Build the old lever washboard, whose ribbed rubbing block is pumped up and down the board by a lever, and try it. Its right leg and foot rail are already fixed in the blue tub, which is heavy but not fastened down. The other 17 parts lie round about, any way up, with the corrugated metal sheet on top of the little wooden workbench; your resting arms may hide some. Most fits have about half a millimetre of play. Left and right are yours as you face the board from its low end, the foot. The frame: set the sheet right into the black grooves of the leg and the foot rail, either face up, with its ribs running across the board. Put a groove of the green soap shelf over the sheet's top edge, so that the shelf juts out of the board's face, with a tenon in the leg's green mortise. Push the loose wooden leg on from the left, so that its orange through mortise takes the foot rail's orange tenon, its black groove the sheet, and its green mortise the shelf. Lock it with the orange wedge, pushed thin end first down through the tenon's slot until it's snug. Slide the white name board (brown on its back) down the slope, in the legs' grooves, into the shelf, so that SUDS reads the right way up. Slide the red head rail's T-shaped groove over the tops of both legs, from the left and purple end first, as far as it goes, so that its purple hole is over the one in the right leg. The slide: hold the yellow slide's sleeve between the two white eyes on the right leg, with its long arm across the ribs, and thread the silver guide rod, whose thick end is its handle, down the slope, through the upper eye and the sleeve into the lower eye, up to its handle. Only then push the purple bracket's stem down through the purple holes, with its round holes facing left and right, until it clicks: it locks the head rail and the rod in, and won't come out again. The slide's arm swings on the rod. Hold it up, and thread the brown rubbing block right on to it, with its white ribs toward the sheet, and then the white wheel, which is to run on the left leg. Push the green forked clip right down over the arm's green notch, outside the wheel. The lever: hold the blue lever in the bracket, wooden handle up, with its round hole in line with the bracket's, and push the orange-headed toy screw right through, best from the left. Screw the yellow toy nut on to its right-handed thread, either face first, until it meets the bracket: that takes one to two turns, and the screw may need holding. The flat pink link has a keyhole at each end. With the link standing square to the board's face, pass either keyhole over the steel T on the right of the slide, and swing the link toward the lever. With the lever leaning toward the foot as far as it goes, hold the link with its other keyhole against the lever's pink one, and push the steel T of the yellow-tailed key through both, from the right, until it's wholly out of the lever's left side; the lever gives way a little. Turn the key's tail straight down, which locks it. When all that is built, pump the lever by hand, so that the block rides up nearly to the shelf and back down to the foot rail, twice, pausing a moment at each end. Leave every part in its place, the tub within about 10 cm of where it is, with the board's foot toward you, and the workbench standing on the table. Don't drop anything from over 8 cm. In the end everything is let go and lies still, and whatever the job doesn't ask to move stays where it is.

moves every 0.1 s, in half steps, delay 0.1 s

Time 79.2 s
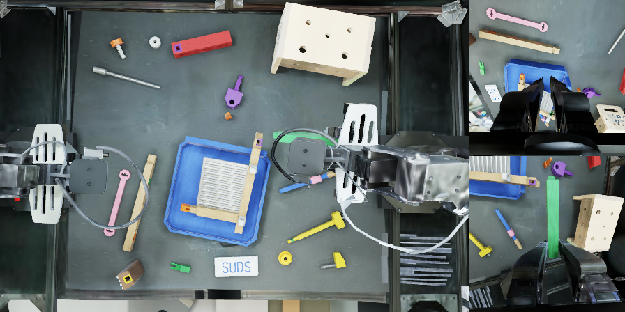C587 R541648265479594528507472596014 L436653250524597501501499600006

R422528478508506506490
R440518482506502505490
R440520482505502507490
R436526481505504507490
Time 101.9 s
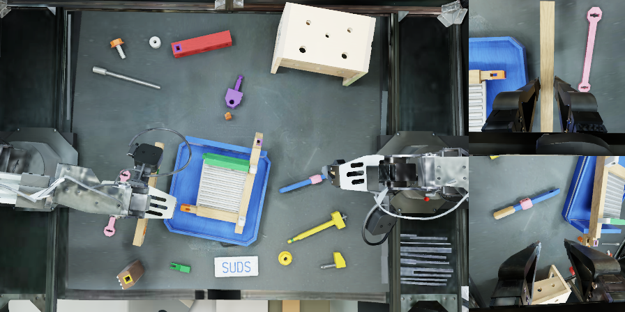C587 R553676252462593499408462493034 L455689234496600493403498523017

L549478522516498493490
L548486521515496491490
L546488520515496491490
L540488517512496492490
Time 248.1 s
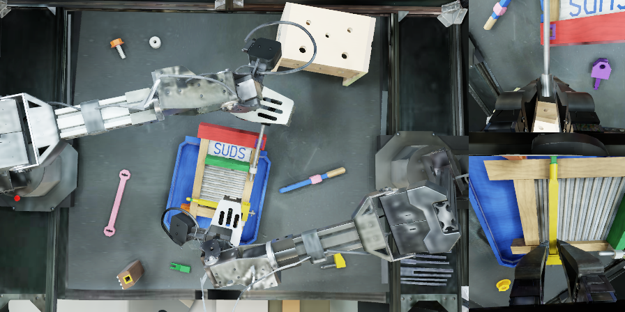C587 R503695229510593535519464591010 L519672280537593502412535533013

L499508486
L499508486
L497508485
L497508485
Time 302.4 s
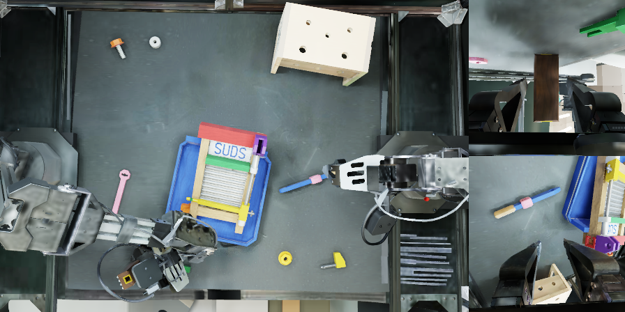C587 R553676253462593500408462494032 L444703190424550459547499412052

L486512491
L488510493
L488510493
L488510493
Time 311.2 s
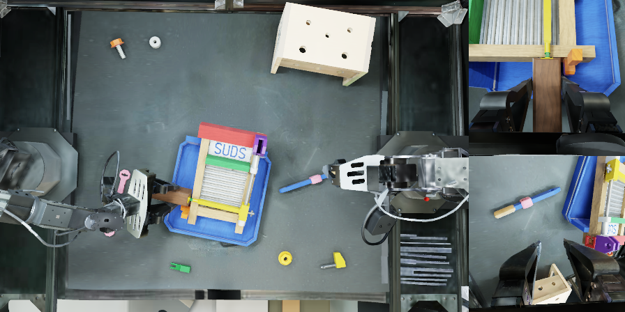C587 R553676253462593500408462494032 L470699237562576518482536408036

hold
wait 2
L498484493501496511490
L495468488504492521490
L496450479503486528490
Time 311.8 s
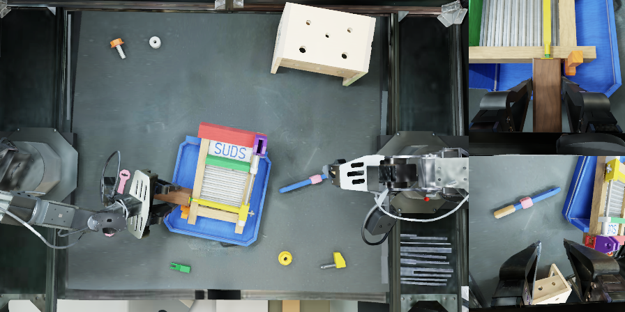C587 R553676253462593500408462494032 L470698237557580521481538409036

L496442473500482531490
L497440472501482534490
L500442472502482535490
L501462480501488524490
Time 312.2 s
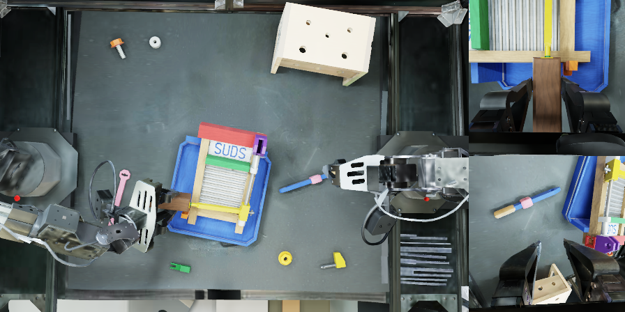C587 R553676253462593500408462494032 L470688233537589528482537409035

L499480489501496511490
L499494494
L498498496
L501496496
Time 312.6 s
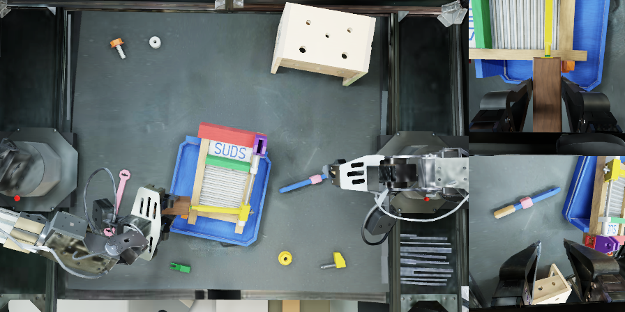C587 R553676253462593500408462494032 L470686233532590530483536408035

L501496496
L501496496
L500496497
hold
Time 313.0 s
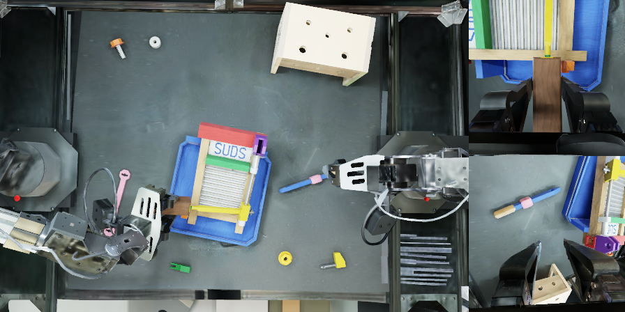C587 R553676253462593500408462494032 L470686232532590529482536408035

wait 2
L506500499499500502490
L511500499497502503490
L510502500
L512506504
L515506504
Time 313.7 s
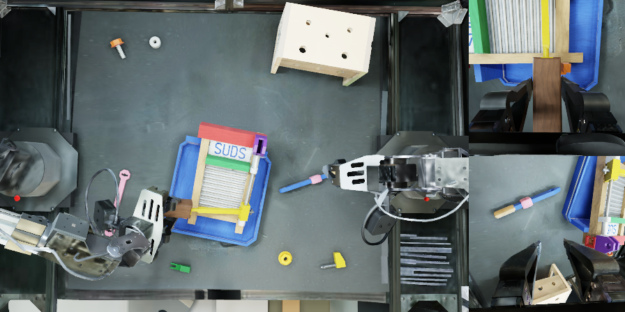C587 R553676253462593500408462494032 L471686231531591528480535408035

L517506504
L517508504
L513506506
L508504506
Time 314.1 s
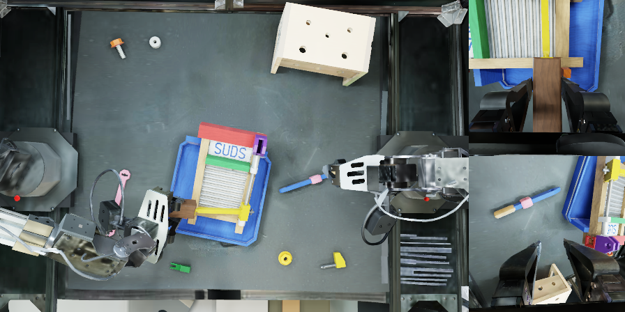C587 R553676253462593500408462494032 L474686231531591528480535408035

L503502505
L502504507
L502504507
L502504507
L502502504
hold
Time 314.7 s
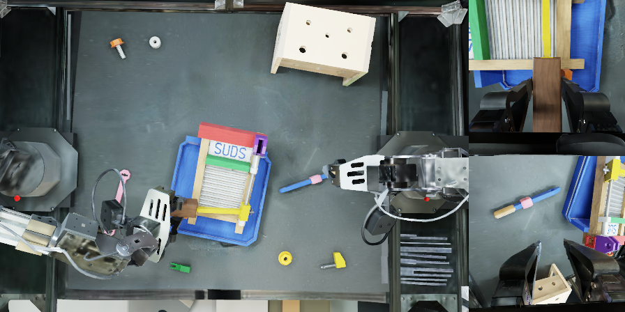C587 R553676253462593500408462494032 L474687231531591528481535408035

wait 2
L503502500499498502490
L506500499
L508500499499498502490
L508498496500498503490
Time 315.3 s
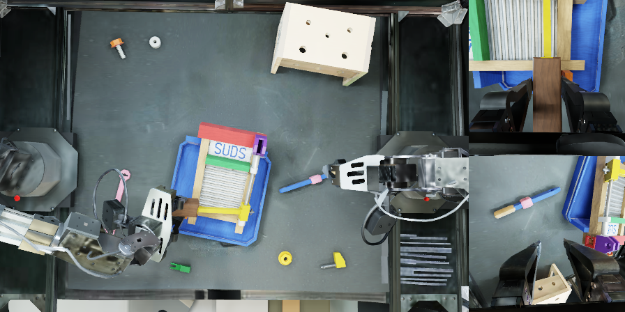C587 R553676253462593500408462494032 L475687231530591528481534408035

L511500499
L514502499
L513502500
L513502500
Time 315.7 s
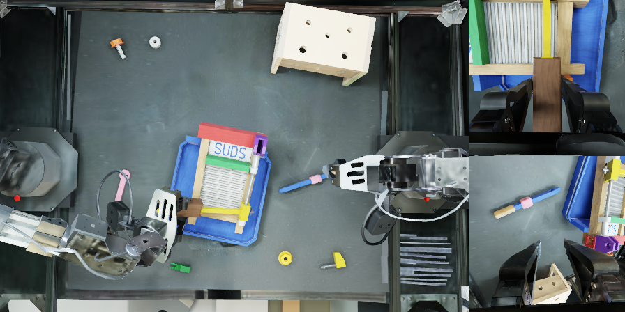C587 R553676253462593500408462494032 L477687231529592528482534408035

L514502499
L514502499
L514502499
L515502497
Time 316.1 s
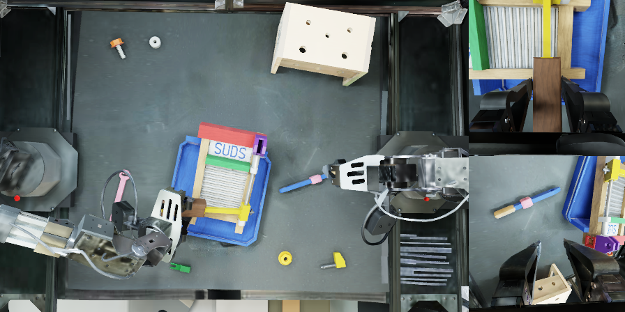C587 R553676253462593500408462494032 L479688231528592529482534408035

L514502499
L515500497
L517502498
L517500498
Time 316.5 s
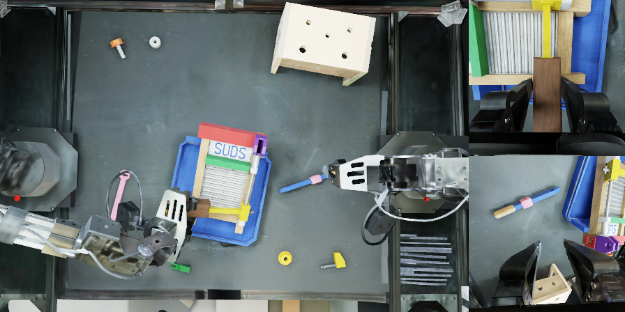C587 R553676253462593500408462494032 L481689231528592529482534408035

L514502499
L517502498
L514500499
L516500500
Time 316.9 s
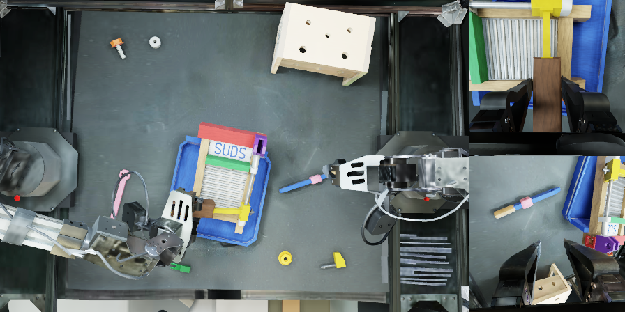C587 R553676253462593500408462494032 L484690231528592529482534408035

L517500498
L516502500
L516502500
L516502500
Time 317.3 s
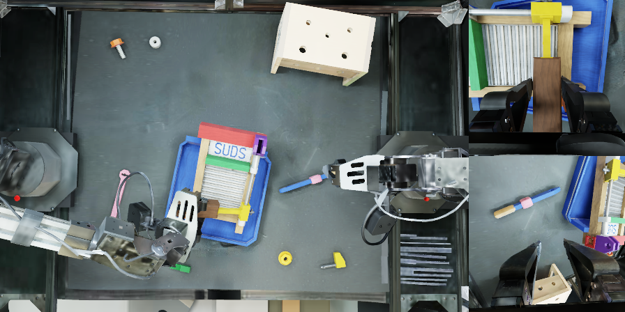C587 R553676253462593500408462494032 L486690230528592528482534408035

L516500500
L516500500
L517500498
L516502500
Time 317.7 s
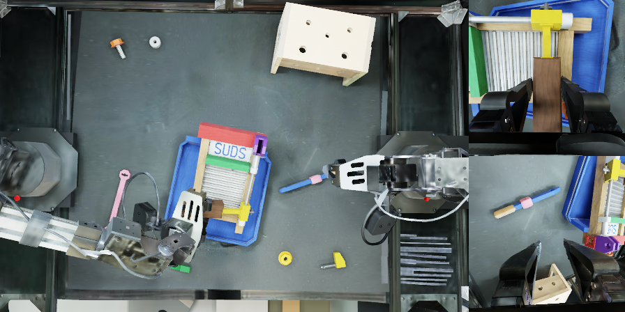C587 R553676253462593500408462494032 L489691230528592528482534408035

L516500500
L517500498
L516500500
L514500499
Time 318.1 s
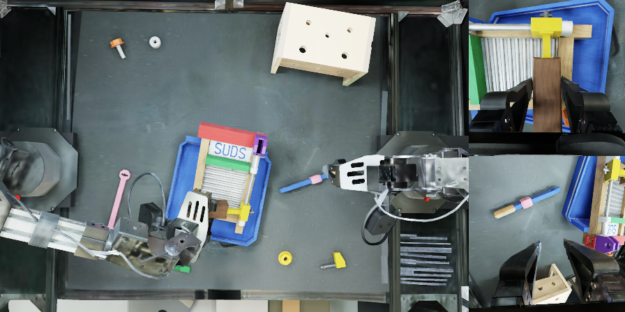C587 R553676253462593500408462494032 L491692230528592528482534408036

L516500500
L514500499
L516500500
L514500499
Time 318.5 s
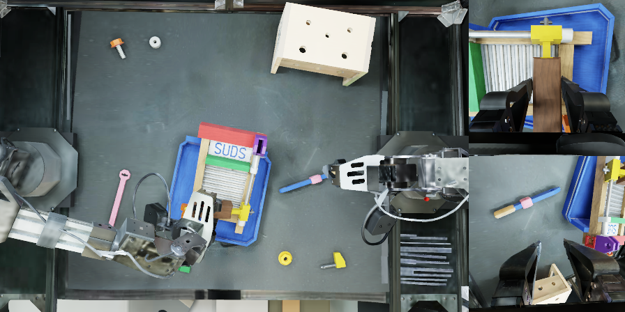C587 R553676253462593500408462494032 L494693230528592528481534408036

L514500501
L514500499
L516500500
L513500500
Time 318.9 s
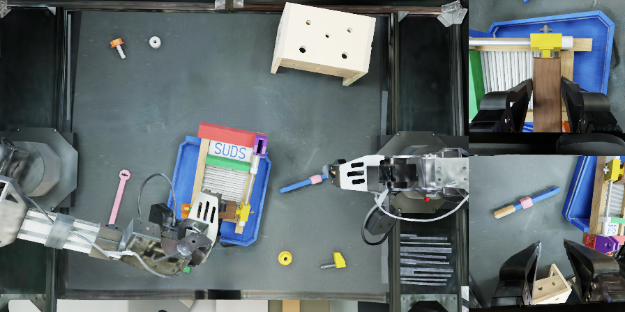C587 R553676253462593500408462494032 L497693229529592528481534408036

L513500500
L516500500
L514500501
L508498499
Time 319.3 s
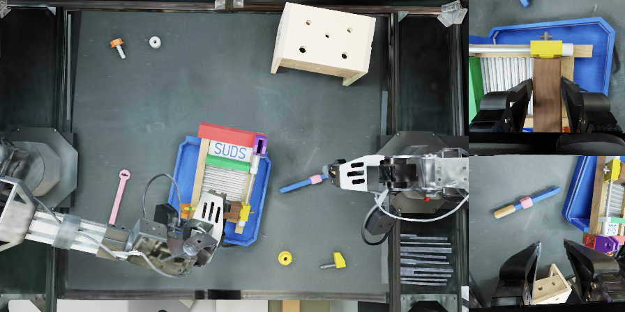C587 R553676253462593500408462494032 L498694229528592529481534408036

L500500500
L500500500500500500490
L499498502
hold
L500502503499504489490
L499504504496508479490
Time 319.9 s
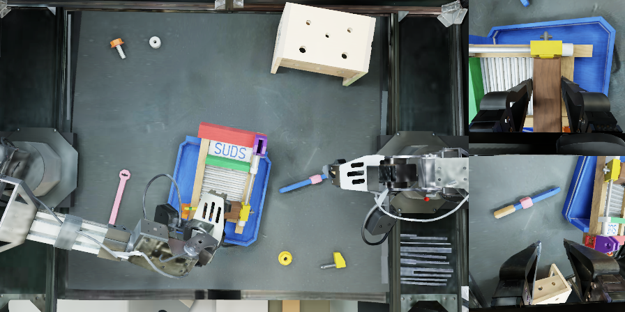C587 R553676253462593500408462494032 L498694229529591529481535408036

L499508504494512472490
L500506503493512468490
L499508504493512468490
L500508503493514468490
